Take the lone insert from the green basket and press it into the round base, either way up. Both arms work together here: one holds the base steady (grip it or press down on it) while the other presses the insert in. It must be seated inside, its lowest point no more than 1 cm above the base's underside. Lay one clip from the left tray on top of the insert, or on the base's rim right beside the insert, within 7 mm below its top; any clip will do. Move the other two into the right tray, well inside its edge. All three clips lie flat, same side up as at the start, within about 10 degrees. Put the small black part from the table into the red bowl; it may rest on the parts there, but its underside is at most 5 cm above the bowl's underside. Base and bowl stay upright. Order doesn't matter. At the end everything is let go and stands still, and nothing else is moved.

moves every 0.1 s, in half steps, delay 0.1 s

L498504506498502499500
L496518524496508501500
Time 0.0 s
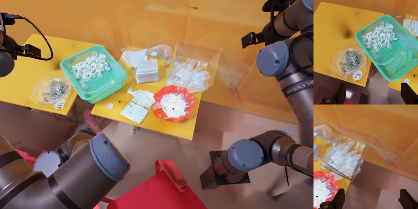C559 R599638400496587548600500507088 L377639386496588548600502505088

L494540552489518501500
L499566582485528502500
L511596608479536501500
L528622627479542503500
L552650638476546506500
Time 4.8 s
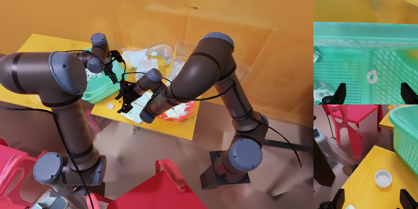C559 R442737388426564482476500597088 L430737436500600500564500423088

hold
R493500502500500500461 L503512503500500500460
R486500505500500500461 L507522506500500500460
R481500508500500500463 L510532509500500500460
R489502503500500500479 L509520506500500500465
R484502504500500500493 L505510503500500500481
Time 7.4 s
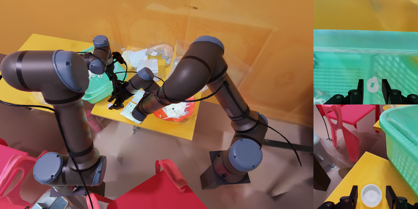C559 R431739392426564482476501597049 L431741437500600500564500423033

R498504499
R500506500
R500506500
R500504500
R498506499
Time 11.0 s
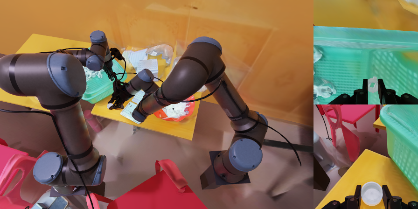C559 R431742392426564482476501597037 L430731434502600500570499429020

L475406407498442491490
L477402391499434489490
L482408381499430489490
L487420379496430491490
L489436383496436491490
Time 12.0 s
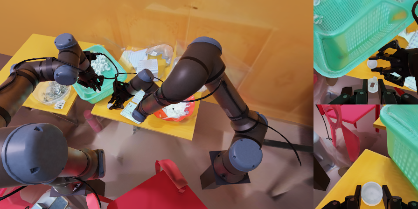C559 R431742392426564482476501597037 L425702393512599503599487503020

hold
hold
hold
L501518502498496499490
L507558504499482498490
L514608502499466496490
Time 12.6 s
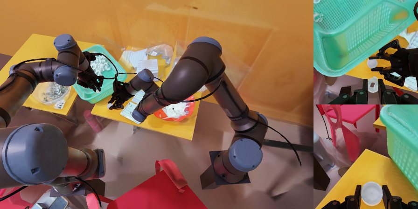C559 R431742392426564482476501597037 L425706394513599503599487507020

L519640492499456496490
L522642481497454495490
L520622470498458493490
L515582473497472495490
L508538486499486498490
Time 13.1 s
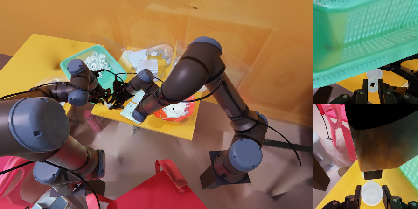C559 R431742392426564482476501597037 L430734390516598507591483538020

L503508497
hold
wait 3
L501504502
L504506507
L505506512
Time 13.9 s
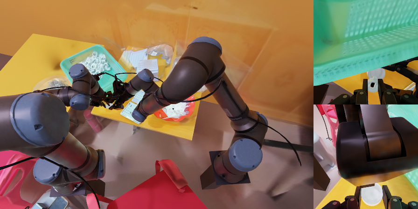C559 R431742392426564482476501597037 L430736389516599507590483540020

L505502512
L506504510
L504504509
L504504509
L502502509
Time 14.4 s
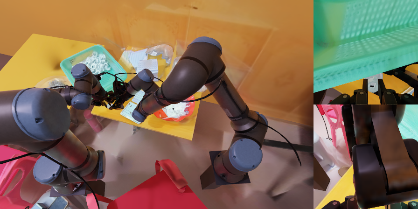C559 R431742392426564482476501597037 L431737391516599507590483540020

L504504507
L502504507
L502502507
L501502504
L501502504
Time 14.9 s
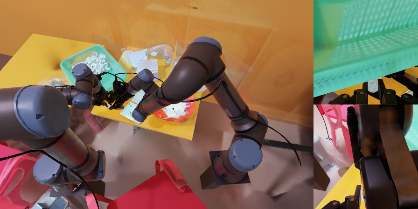C559 R431742392426564482476501597037 L432738392516599507590483540020

L501504502
L501506502
L501506502
L500506500
L500506500
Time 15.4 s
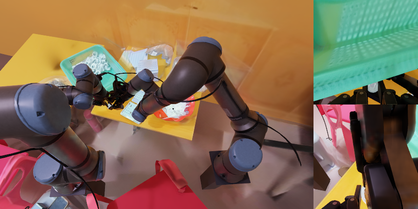C559 R431742392426564482476501597037 L432739392516599507590483540020

L500506500
L499506502
L500504500
hold
hold
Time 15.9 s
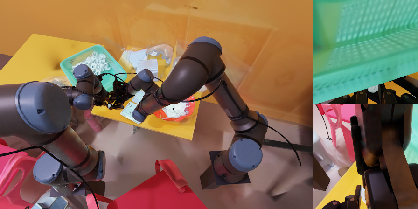C559 R431742392426564482476501597037 L432740392516599507590483540020

hold
L499500502500500500514
L499500502500500500506
L500498500500500500506
L499496502
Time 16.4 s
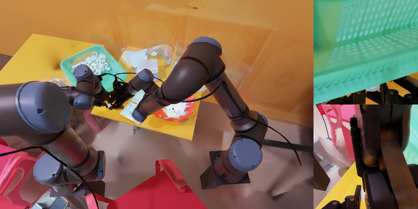C559 R431742392426564482476501597037 L432740392516599507590483540027

L499496502
hold
hold
hold
L502498501499500504478
L504498501496500507478
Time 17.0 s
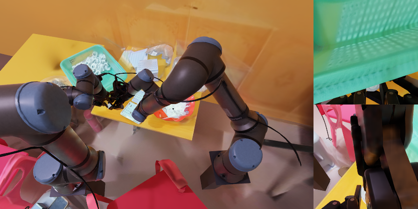C559 R431742392426564482476501597037 L432739392515599507590483540024

L504500501496500509480
L502502501497500505500
hold
L501502498
L501504498
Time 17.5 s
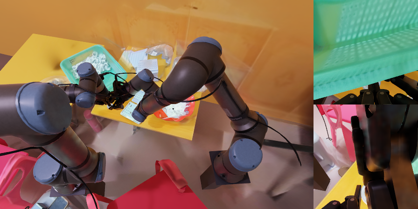C559 R431742392426564482476501597037 L433739393511599505591488540004

L501506498
L501508498
L501508498
L501506498
L501506498
L501504498
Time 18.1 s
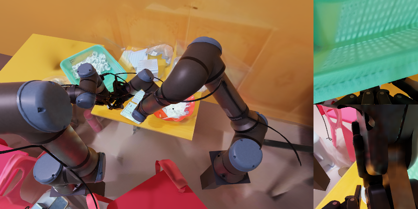C559 R431742392426564482476501597037 L433740393511599505591488540004

hold
hold
hold
hold
hold
L500502500
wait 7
R500498500500498500514 L500498500
R500498500500498500512 L500496500
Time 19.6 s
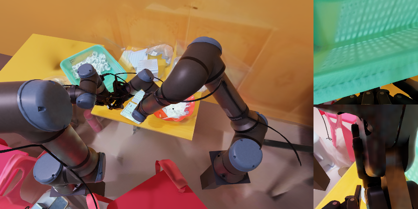C559 R431742392426564482476501597037 L433741392511599505591488540004

R500496500500500500512 L500492500
R499496502502502501507 L499490502
R505486503 L494482498
R512478503 L489478495
R518470503 L483472493
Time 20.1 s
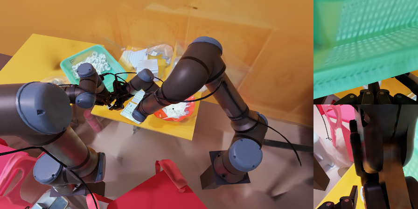C559 R432740392425564482476500597049 L432738392511599505591488540004

R519470505 L484474492
R517470505 L484474492
R515476506 L487480493
R510486503 L493488496
R504494501 L496496499
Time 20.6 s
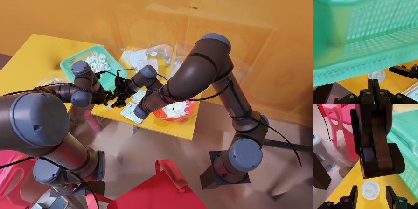C559 R435735393425564482476500597049 L429733390511599505591488540004

hold
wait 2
L490494497
L464480488499500496496
L432464474500500492514
L405450460501500488500
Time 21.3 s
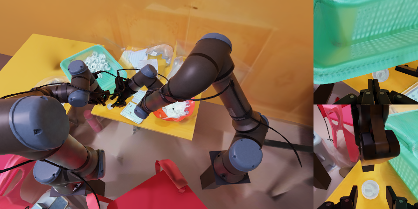C559 R435734393425564482476500597049 L423730388514599504590486540001

L398444446504502485500
L403444437507502483489
L420450435508500484486
L437460440510498486487
L456470453509498490500
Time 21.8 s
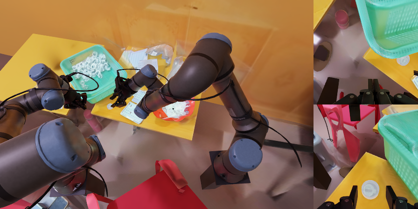C559 R435734393425564482476500597049 L403719374526596509588473539004

L475482471508500494500
L491492487
L499498498
hold
hold
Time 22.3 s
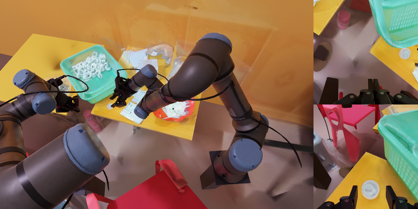C559 R435734393425564482476500597049 L400717371528595512587469538004

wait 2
R512502503497508487473
R526504505496516474473
R522502502497514479474
R520504501499514479490
R522506502498516475500
